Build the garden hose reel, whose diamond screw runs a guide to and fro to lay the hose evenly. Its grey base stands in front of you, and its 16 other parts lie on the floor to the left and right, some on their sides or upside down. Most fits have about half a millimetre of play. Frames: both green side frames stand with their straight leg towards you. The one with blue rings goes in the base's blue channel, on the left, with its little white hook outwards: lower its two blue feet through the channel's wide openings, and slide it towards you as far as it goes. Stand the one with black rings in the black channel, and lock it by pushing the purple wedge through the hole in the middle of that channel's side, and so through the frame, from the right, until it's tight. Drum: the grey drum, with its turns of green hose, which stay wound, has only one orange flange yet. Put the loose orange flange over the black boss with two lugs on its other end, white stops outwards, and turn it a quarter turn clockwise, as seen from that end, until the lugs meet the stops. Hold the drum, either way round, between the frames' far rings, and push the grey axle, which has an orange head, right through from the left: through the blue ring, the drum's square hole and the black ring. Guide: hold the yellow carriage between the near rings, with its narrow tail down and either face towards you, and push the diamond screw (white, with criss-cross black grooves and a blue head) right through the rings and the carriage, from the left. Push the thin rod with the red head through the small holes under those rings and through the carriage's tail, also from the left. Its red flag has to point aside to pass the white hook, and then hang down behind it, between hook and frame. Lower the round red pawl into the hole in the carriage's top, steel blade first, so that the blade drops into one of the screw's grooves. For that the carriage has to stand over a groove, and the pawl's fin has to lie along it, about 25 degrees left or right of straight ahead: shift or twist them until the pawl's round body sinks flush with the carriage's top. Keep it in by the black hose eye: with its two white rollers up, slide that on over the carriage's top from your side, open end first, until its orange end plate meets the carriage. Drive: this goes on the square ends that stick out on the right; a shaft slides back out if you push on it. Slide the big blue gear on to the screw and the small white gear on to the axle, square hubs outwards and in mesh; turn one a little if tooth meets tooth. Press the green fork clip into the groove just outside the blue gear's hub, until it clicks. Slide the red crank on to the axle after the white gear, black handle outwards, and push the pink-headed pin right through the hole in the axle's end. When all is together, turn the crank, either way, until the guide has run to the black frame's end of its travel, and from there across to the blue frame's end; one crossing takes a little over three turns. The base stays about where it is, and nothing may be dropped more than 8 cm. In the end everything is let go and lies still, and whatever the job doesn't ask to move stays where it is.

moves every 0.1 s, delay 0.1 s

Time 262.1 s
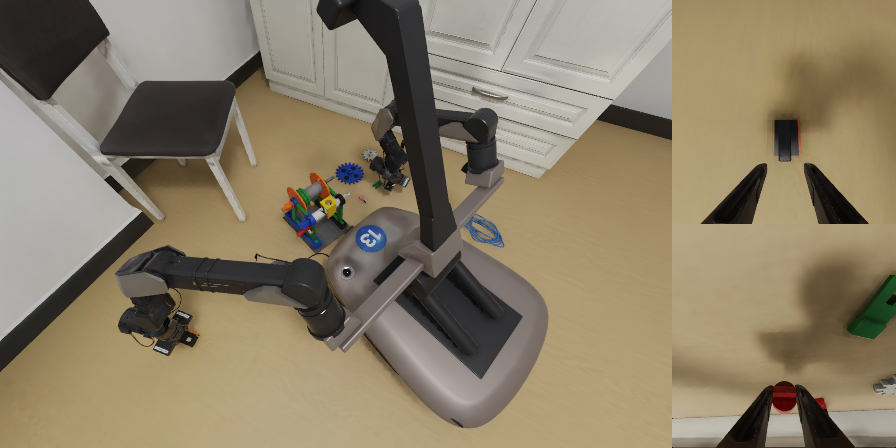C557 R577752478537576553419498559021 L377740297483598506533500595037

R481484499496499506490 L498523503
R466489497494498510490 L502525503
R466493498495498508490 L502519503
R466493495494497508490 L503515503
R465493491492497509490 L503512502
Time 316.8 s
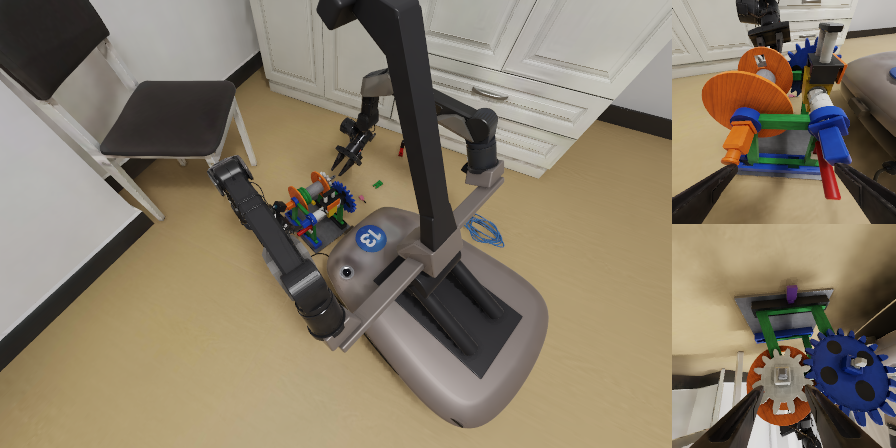C557 R502712451441550437566486427040 L461718397550571549570500429095

R524514522507503496500
R526518522507503495507
R527521520508502495507
R526522519507502495505
R527523517507502494500
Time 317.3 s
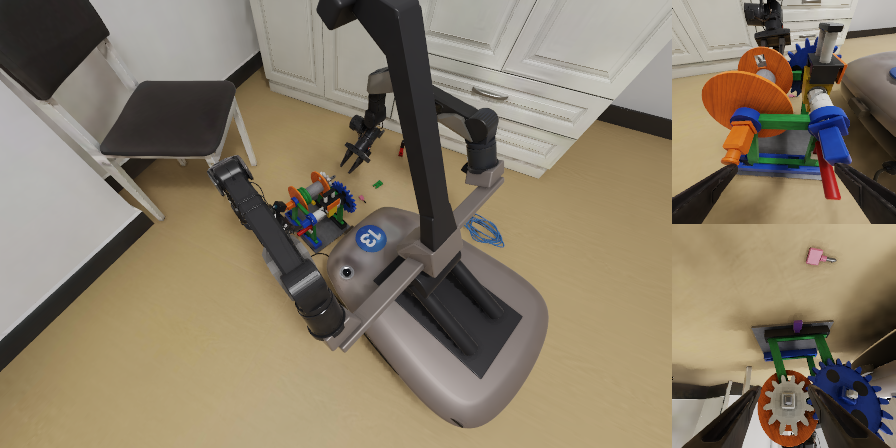C557 R513720461443562446564491423047 L461718397550571549570500429095

R529524517508501494500
R527521516507501494500
R529521515506501494500
R530522515507501494500
R530521515506501494500
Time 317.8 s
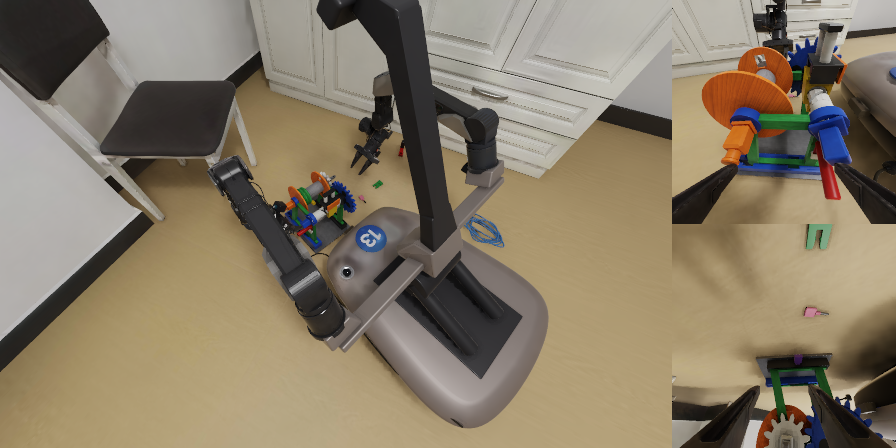C557 R525730469449574455563496422047 L461718397550571549570500429095

R532520513506501493500
R533520514506501493500
R531518512506501494500
R533518512506501493500
R535518511506500492500
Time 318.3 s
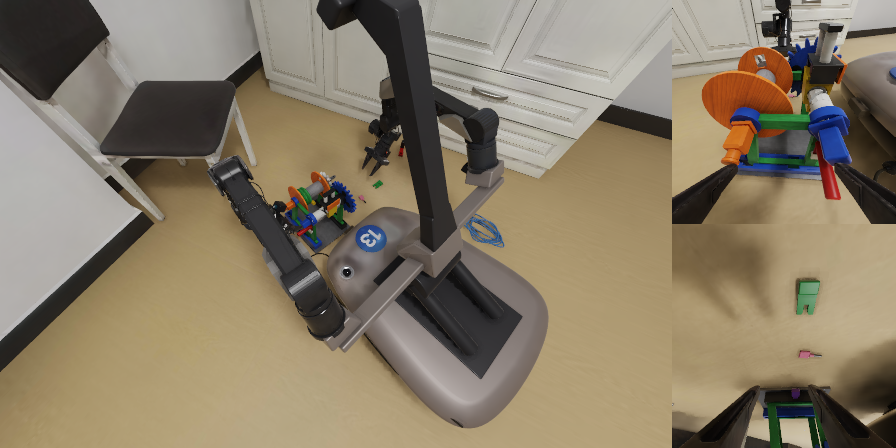C557 R538739475457583464563499422047 L461718397550571549570500429095

R533517510505500493500
R530514508504500494500
R526512506503500495500
R521509505502500496500
R517507504502501496500
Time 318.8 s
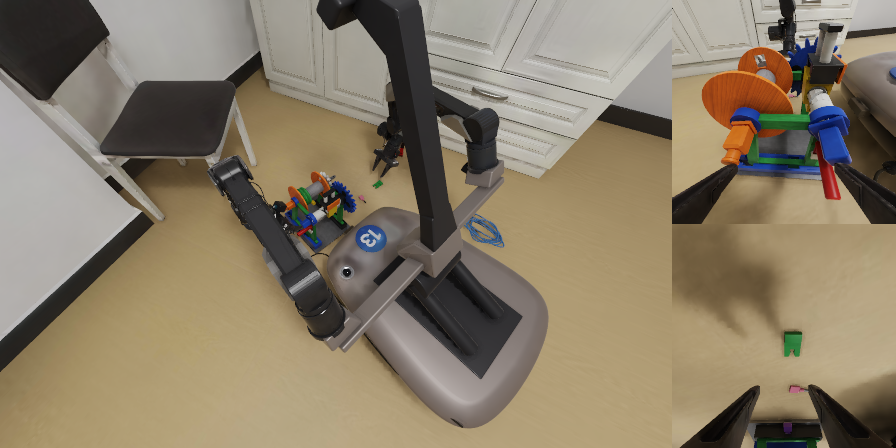C557 R551746479465589470563499423047 L461718397550571549570500429095

R514506504502501497500
R510504503
R508505502
R507506502501500498500
R506507501
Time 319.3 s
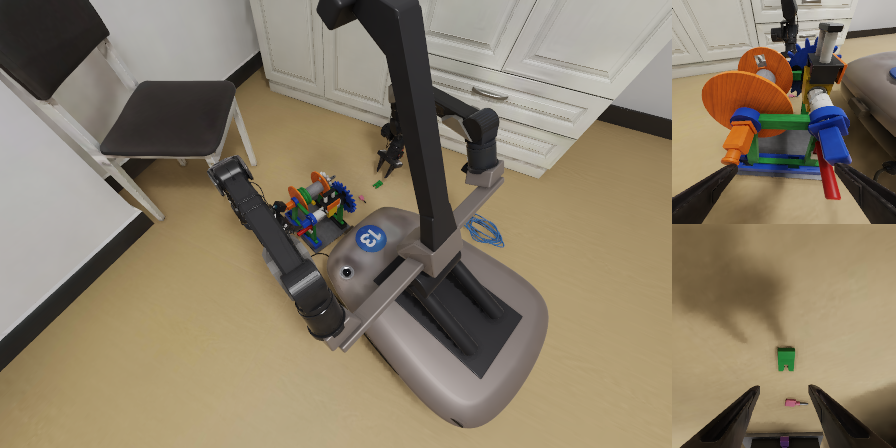C557 R555748480468590472563498422047 L461718397550571549570500429095

R505507502
R505507502
R504505502
R503502500
R502501501
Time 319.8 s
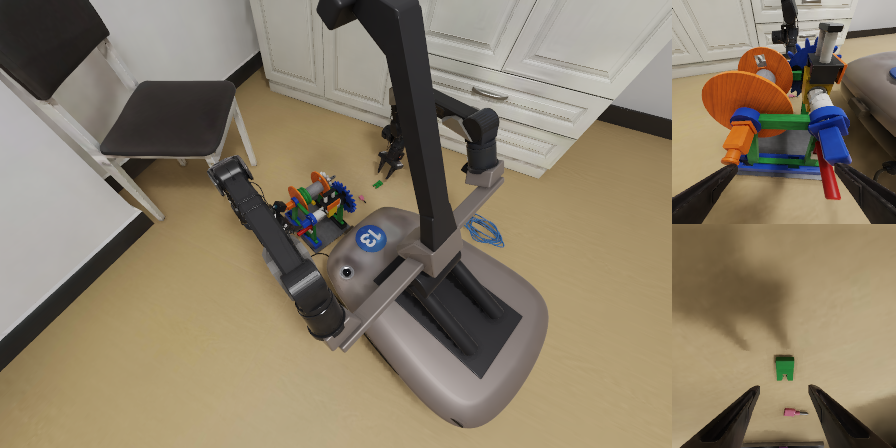C557 R556750480469591472563498422047 L461718397550571549570500429095

hold
hold
hold
hold
hold
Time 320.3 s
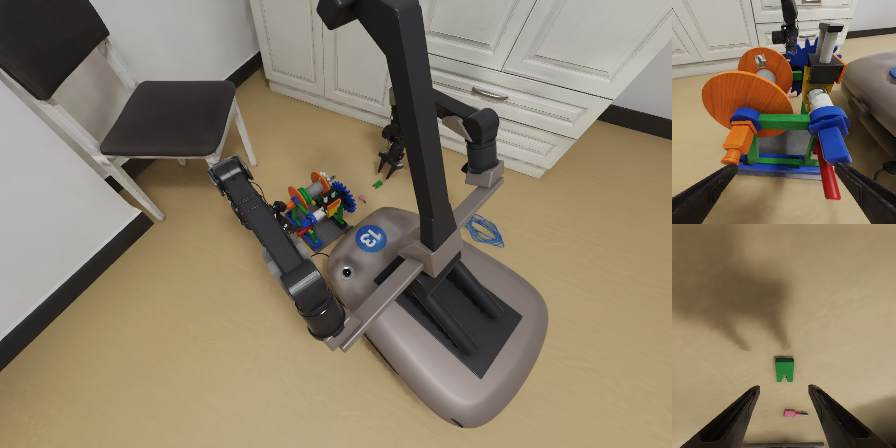C557 R556750480469591472563498422047 L461718397550571549570500429095

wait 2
R497508497
R494516493500499499500
R494522491
R493523490
R495520491
R497516492
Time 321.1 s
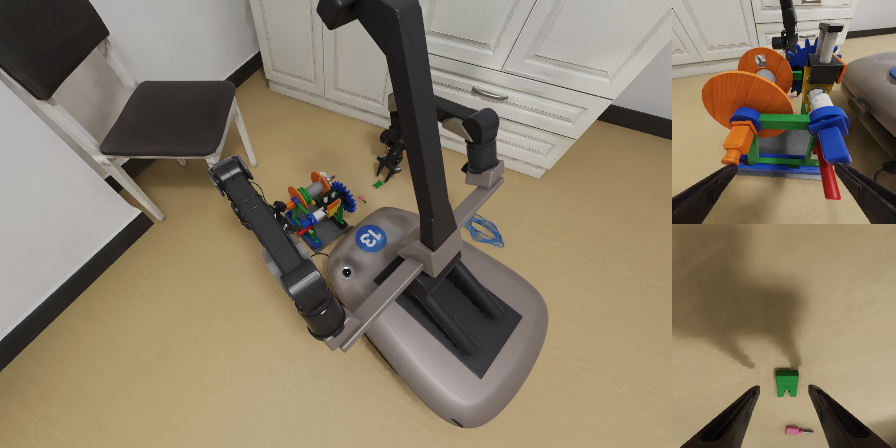C557 R555758480469591473563499422047 L461718397550571549570500429095

R497511494
R497508495
R497505496
R498503497
R498501497500499500460
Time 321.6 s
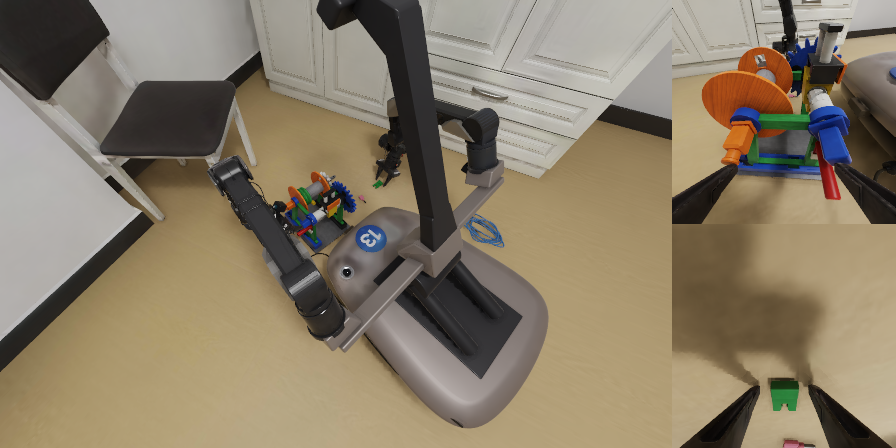C557 R555762479470591473563498422041 L461718397550571549570500429095

R498500498500499500460
R498500498500500500466
R497500498500500500476
R498500498500500500476
R498500499500499500476
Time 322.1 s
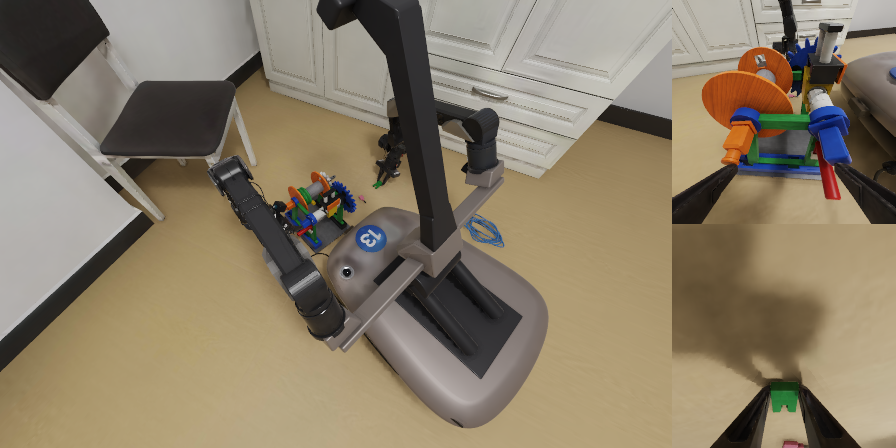C557 R554762478470591473563498423025 L461718397550571549570500429095

hold
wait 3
R502497502
R503494503501501500490
R502482503
R501471504
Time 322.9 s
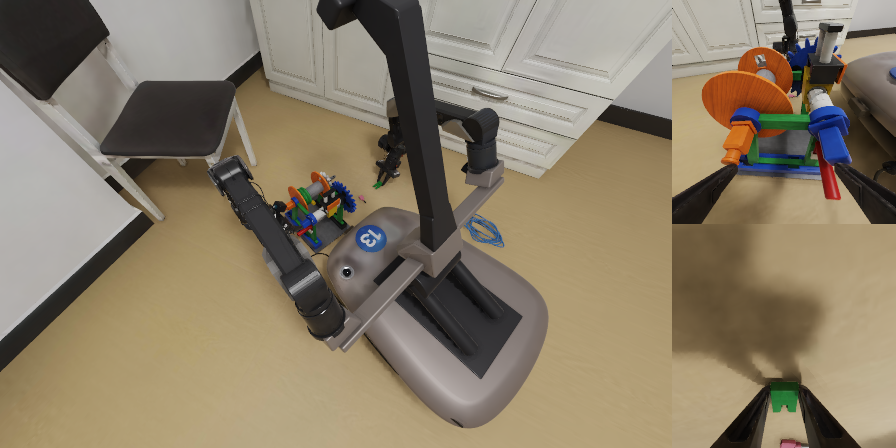C557 R555760477471591472564497423025 L461718397550571549570500429095

R498476507
R496487510
R498495507
R501498504
R501499503
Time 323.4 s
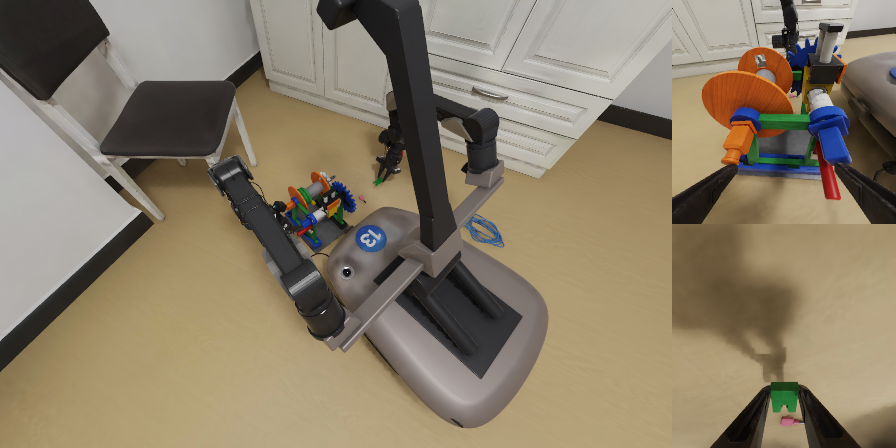C557 R554755478470592473564498423025 L461718397550571549570500429095

R501499503
R501499503
R500499502
R501499502
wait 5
R499492500499499500490
R498483500
R491481497500493504490
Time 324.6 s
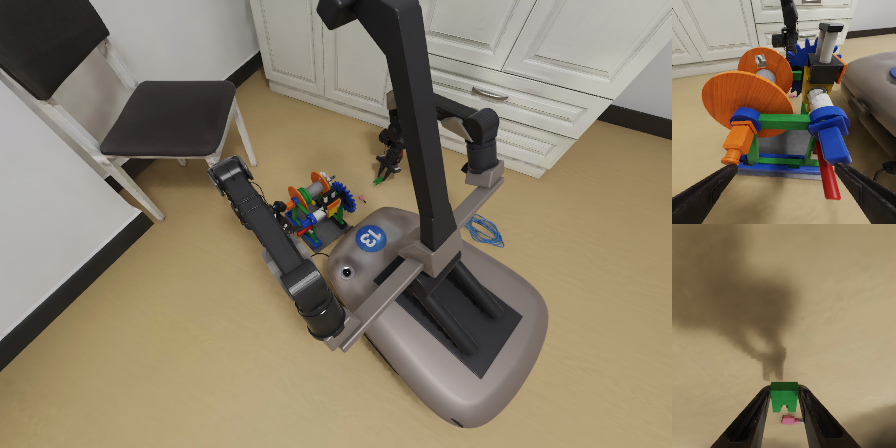C557 R554752478471591472564497423025 L461718397550571549570500429095

R484484493502487507490
R482488491502484508490
R483490489502484508490
R482490489502484508490
R482490489502483508490
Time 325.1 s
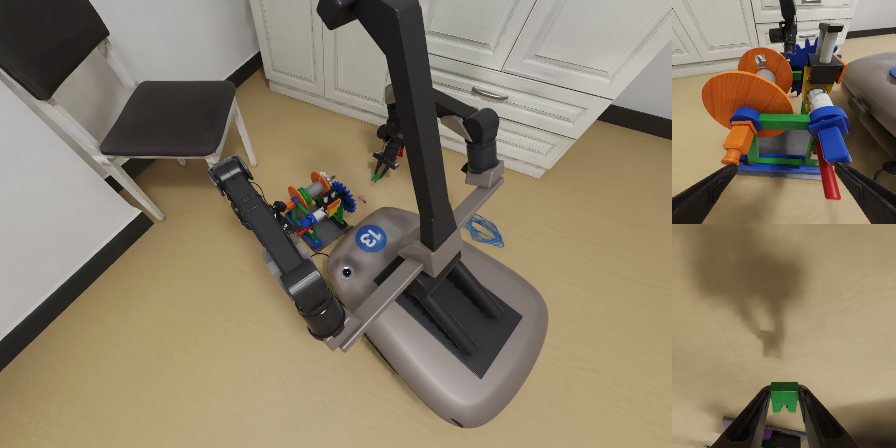C557 R548746476466589469581510442025 L461718397550571549570500429095

R482489489502483509490
R482489489503484509490
R482489489503484509490
R483489488503484509490
R483489488503484509490
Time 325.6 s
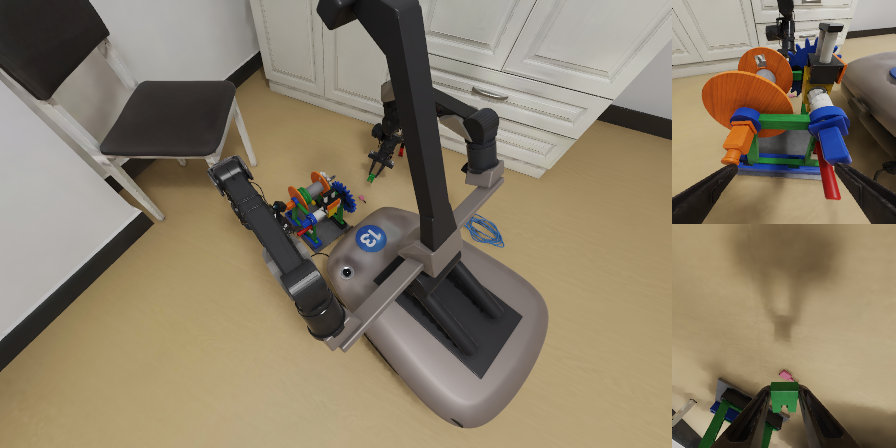C557 R541742472463585464591526468025 L461718397550571549570500429095

R484489488503484509490
R483489487503484510490
R484488487503484510490
R485488487502485509490
R484488487503485509490
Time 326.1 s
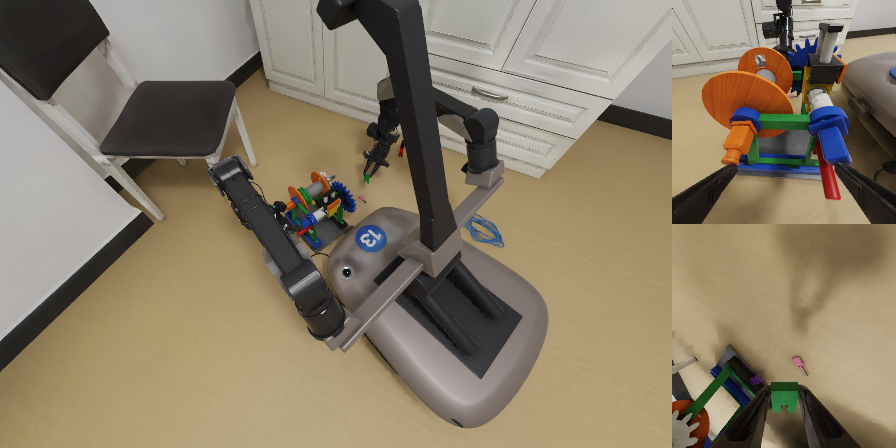C557 R535737467460582459590543495025 L461718397550571549570500429095

R484488488503485510490
R484487487503485511490
R485487487503485511490
R485487487504485511490
R485487487504485511490
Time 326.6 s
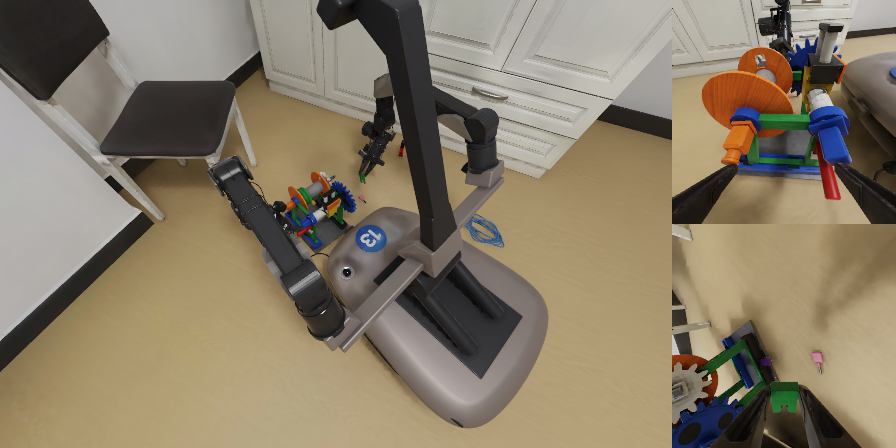C557 R529731463456577454579558522025 L461718397550571549570500429095

R486487486504485511490
R486487487503486511490
R487487486503486511490
R487487486504486511490
R486486486504486512490
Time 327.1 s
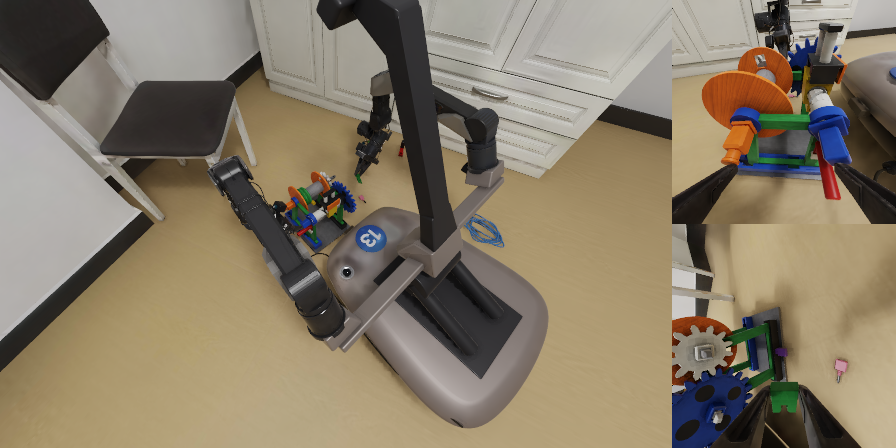C557 R523726458454572448558568544025 L461718397550571549570500429095

R487485486504486512490
R488486486504486512490
R488485486504487512490
R488485485503487512490
R488485485504487513490
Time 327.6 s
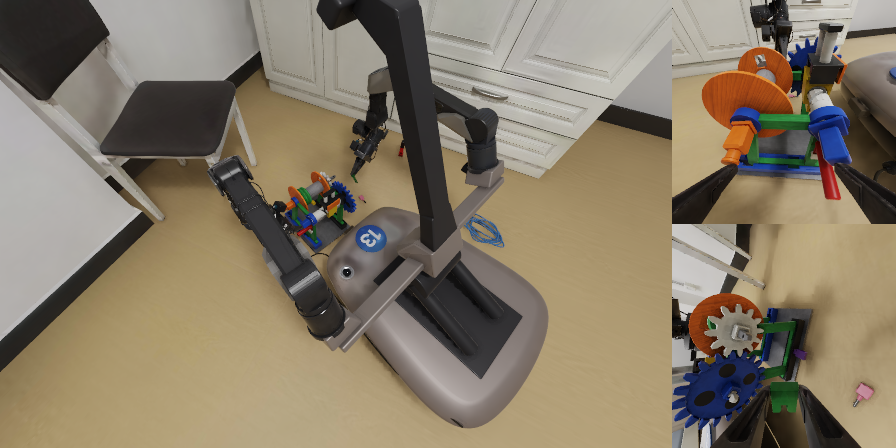C557 R517719453452566442527574562025 L461718397550571549570500429095

R488485486504487513490
R489485486504487513490
R489485486504487513490
R489485486504488513490
R489484485504488513490
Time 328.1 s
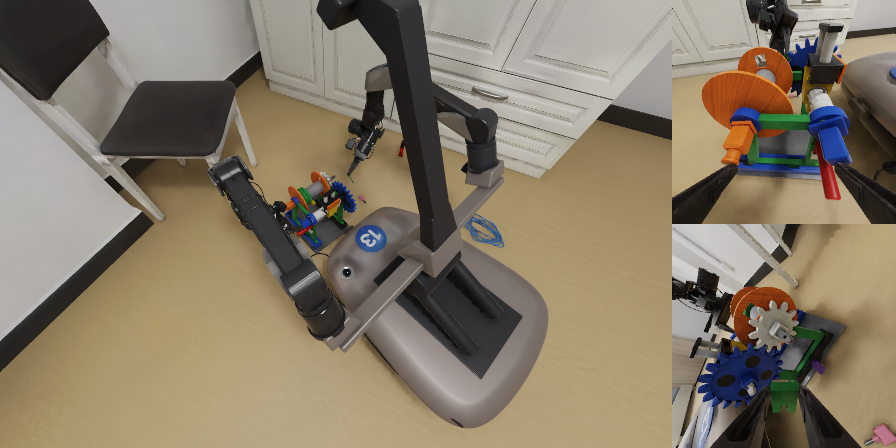C557 R513713448450560438498571570025 L461718397550571549570500429095

R490484485504488513490
R491484485504488513490
R491484485504488514490
R491484485504488514490
R491484485503489514490
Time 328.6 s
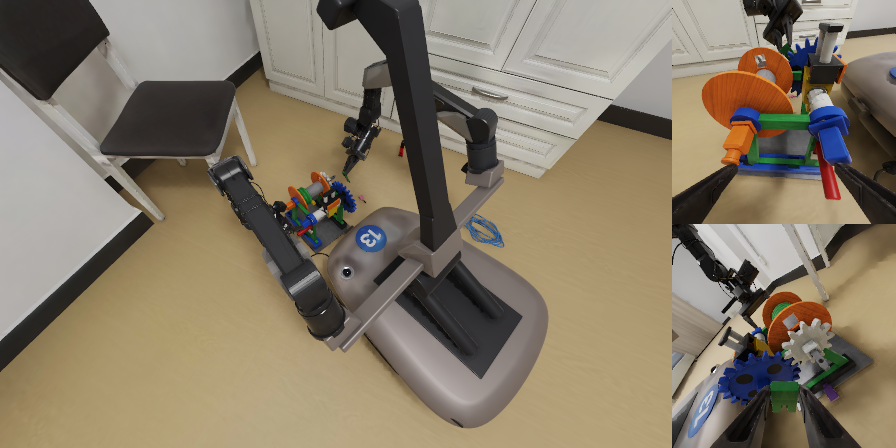C557 R509706443450554433467560573025 L461718397550571549570500429095

R491484485503489514490
R493487485504490514490
R494489485504490513490
R499499486502494508490
R503507489500498502490
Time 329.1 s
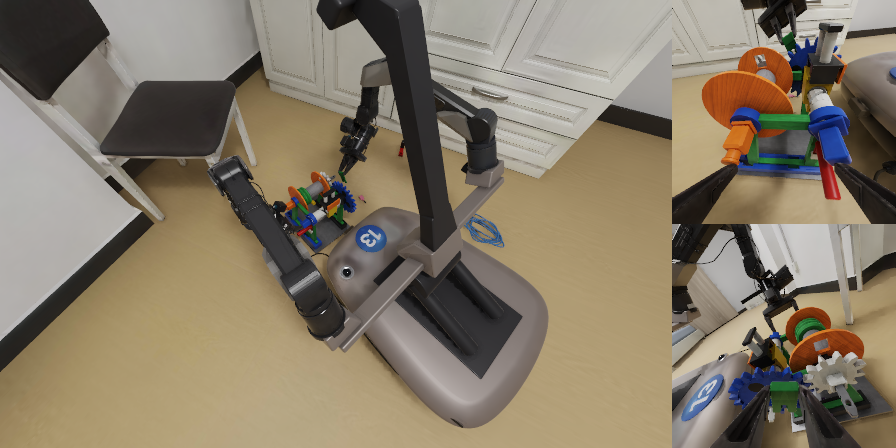C557 R506701438449548428444545570025 L461718397550571549570500429095

R506512490
R506512490
R504509492
R503506491498499499490
R503506490497499499490
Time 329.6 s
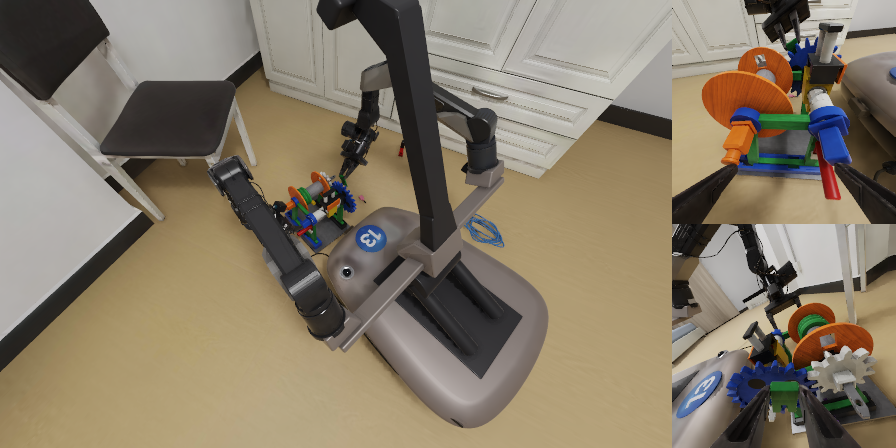C557 R507705436449548428444545570025 L461718397550571549570500429095

R502505491
R502506490
R502505490498499499490
R502504490
R502503492
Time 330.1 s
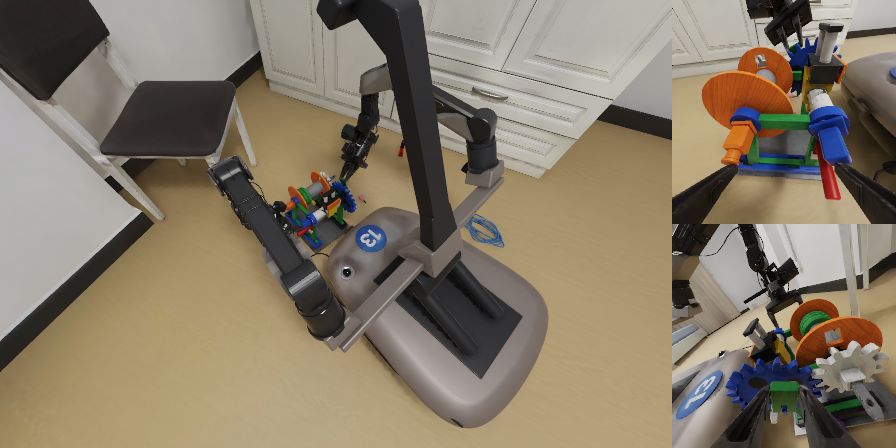C557 R508706434450547427444547569025 L461718397550571549570500429095

R502502494
R501502495
R501502495
R501501496
R501501497
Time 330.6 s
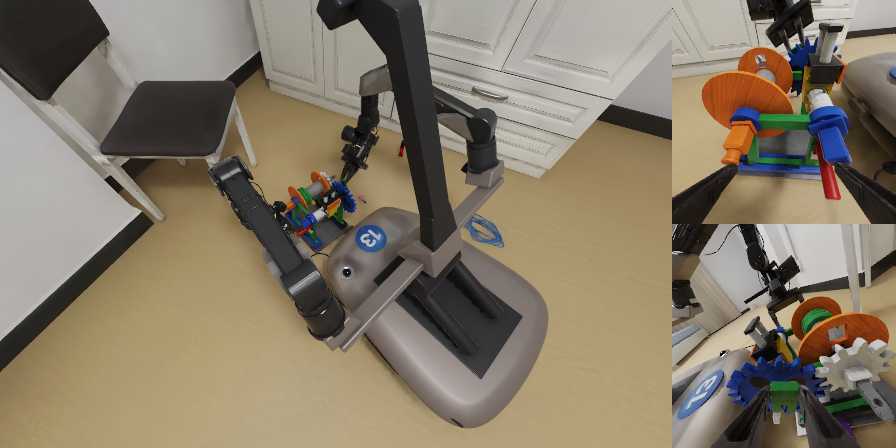C557 R508707433450546427444547568025 L461718397550571549570500429095

hold
hold
hold
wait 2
R500500498499500501490
R501501496
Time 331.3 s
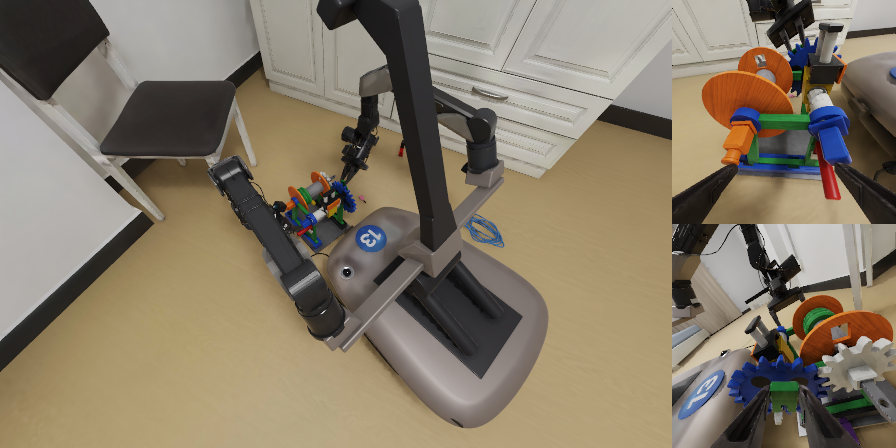C557 R508707432450545426444548567025 L461718397550571549570500429095

R502503495498500500490
R503503494
R502503495498500500490
R502503495
R502503496
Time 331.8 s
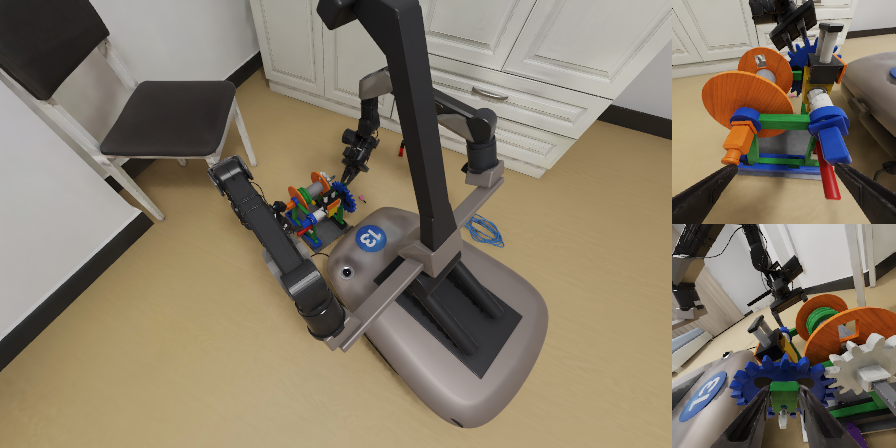C557 R509708430450543425443549566025 L461718397550571549570500429095

R502503497
R502503498
R502504498499501499490
R503506497
R504507496
